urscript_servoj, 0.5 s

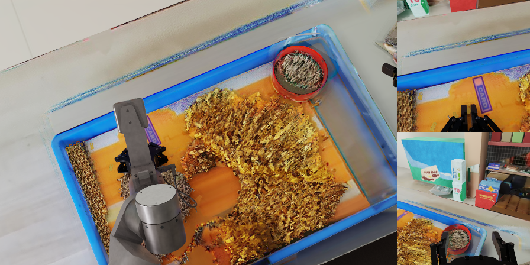R joints -21 23 58 -115 18 32 69, 364 -437 255, 88 38 -27, 39 -92 -2, 70. L joints -23 8 50 -99 -65 47 65, 480 -12 66, 69 -15 -71, -22 -98 0, 6. Camera 119 48 1091, 31 -16 -94, -45 -89 0
servoj([-0.3638, 0.4018, 1.0166, -1.9998, 0.3080, 0.5571, 1.2021]) # right
rq_move(0) # right
servoj([-0.3983, 0.1421, 0.8778, -1.7260, -1.1382, 0.8185, 1.1268]) # left
rq_move(234) # left

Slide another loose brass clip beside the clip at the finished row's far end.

servoj([-0.4041, 0.2360, 0.8168, -1.7541, -1.1589, 0.8238, 1.0674]) # left
rq_move(250) # left
